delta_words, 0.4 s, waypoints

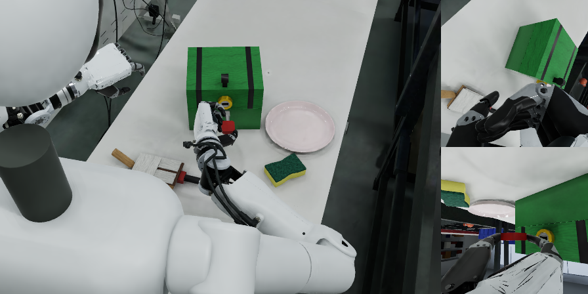R 15 827 741, 62 50 60, -70 1 72, 38, tips 10 99 191, 8 166 201, -6 116 148, -24 121 145, -43 126 152. L -199 721 786, 51 79 33, 71 -61 36, 40, tips 36 99 188, 39 169 198, 43 120 148, 60 122 142, 74 130 132. Camera 938, 0 77 63, 100 0 0

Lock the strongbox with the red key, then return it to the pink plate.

R left 7 up 3 away 11 tipaway 0 close 38i500500500 L right 0 open 5t500500500
